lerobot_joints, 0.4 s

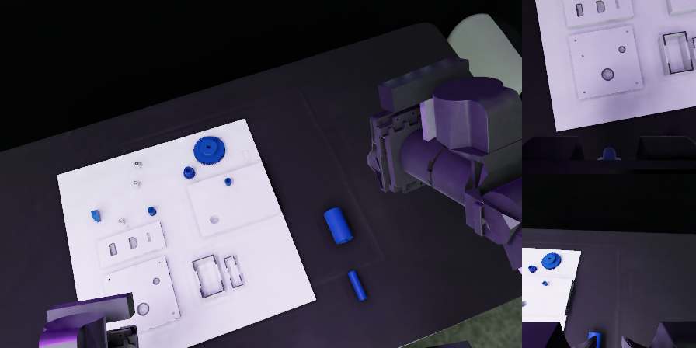R joints 0 72 73 -41 0 0, 339 -248 230, 76 1 -65, 1 -100 0, 28. L joints -17 69 52 -50 -1 -3, 220 182 95, 37 -11 -92, -24 -97 2, 13. Camera 157 10 761, 39 -16 -91, -40 -92 -1
{"right_j1.pos": 0.2, "right_j2.pos": 71.8, "right_j3.pos": 72.6, "right_j4.pos": -41.0, "right_j5.pos": -0.2, "right_j6.pos": 0.3, "right_grip.pos": 38, "left_j1.pos": -17.2, "left_j2.pos": 69.4, "left_j3.pos": 51.6, "left_j4.pos": -49.9, "left_j5.pos": -0.5, "left_j6.pos": -3.2, "left_grip.pos": 17}

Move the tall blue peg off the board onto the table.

{"right_j1.pos": 0.2, "right_j2.pos": 71.9, "right_j3.pos": 72.6, "right_j4.pos": -41.0, "right_j5.pos": -0.2, "right_j6.pos": 0.3, "right_grip.pos": 38, "left_j1.pos": -13.1, "left_j2.pos": 64.8, "left_j3.pos": 38.7, "left_j4.pos": -42.3, "left_j5.pos": -0.2, "left_j6.pos": -0.1, "left_grip.pos": 0}
